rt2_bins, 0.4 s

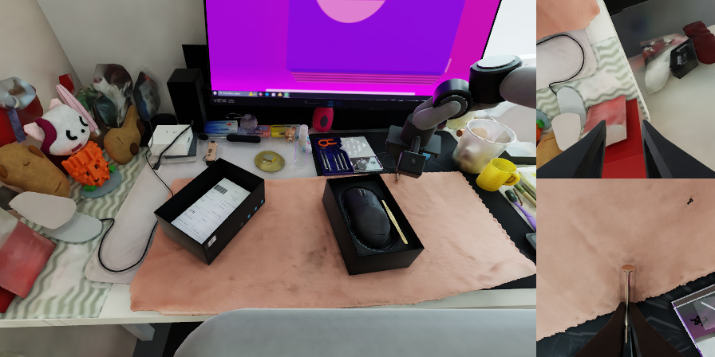R 512 -246 12, 0 -1 -100, 41 91 -1, 4. L 191 371 223, 1 0 -100, -94 34 -1, 28. Base. Camera 64 59 444, 69 0 -72, 0 -100 0

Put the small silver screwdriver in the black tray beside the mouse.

0 127 130 142 130 131 126 255 128 128 128 128 128 128 172 128 128 128
